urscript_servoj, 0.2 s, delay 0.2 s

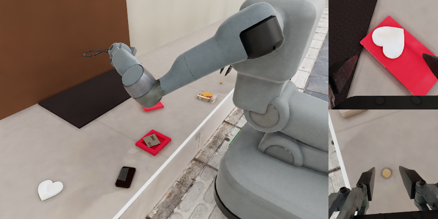R joints -85 -3 13 79 40 19 -55, 322 -479 75, 16 52 -84, 95 -30 0, 41. L joints 8 -64 28 -66 -11 38 57, 609 14 98, 16 -53 -83, -96 -29 0, 100. Camera -149 814 686, 49 -67 -56, -81 -59 0
servoj([-1.4920, -0.0494, 0.2287, 1.3781, 0.7066, 0.3320, -0.9636]) # right
rq_move(152) # right
servoj([0.1317, -1.1095, 0.4945, -1.1551, -0.1976, 0.6564, 0.9981]) # left
rq_move(3) # left

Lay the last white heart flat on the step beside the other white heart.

rq_move(150) # right
servoj([0.0923, -1.1926, 0.5235, -1.0700, -0.1837, 0.6453, 1.0070]) # left
rq_move(0) # left
